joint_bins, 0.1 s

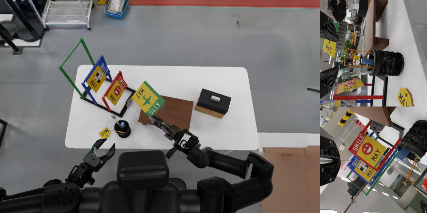R joints -37 -62 84 -121 81 23 -8, 410 -15 229, 60 80 -8, -44 41 80, 4. L joints -81 101 -152 -138 -141 30 -28, 279 198 200, 83 -45 -34, 44 89 -11, 50. Camera 35 -48 1315, 37 -1 -93, 2 -100 2

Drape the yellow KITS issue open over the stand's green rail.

123 129 127 131 128 123 126 0 135 140 148 125 139 119 150 103
